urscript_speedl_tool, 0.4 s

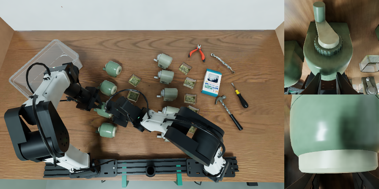R -147 781 187, -65 73 22, 32 1 95, 37. L -204 704 208, 45 88 -16, 31 2 95, 19. Camera 795, -1 94 35, 100 1 0

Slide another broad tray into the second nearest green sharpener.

speedl(in_tool([0.002, 0.042, -0.126, 0.03, -0.11, -0.09]), a=5) # right
rq_move(31) # right
speedl(in_tool([-0.048, 0.045, -0.110, -0.37, -0.06, 0.09]), a=5) # left
rq_move(205) # left
